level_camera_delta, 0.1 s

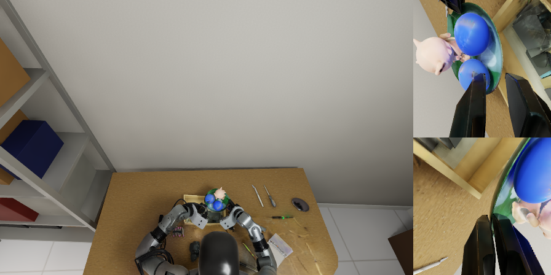R 121 1008 404, -31 71 63, -60 -66 45, 2. L 0 976 379, 62 69 37, -49 71 -50, 17. Camera 1123, 1 76 65, 100 -1 0

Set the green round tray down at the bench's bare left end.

R500500500500500500498 L510522505501498502499
